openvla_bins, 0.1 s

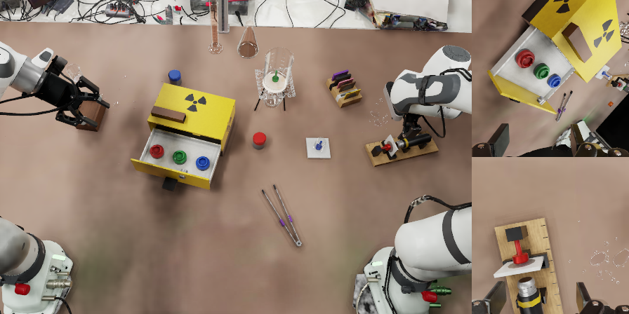R 537 -98 1245, -2 46 89, -7 -89 46, 73. L -382 -120 1065, 74 42 53, 62 -73 -28, 65. Camera 1184, 2 -44 -90

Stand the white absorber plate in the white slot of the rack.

130 131 126 128 126 124 213 128 128 128 128 128 128 186
